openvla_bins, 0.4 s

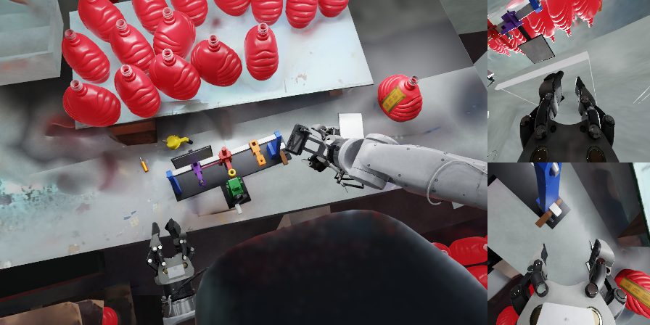R 177 -44 1029, -39 -17 90, 40 -92 0, 85. L -167 131 807, -26 -95 17, -89 16 -42, 20. Camera 1042, 0 -32 -95

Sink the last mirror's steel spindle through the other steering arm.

147 114 143 99 163 96 182 128 128 128 128 128 128 44
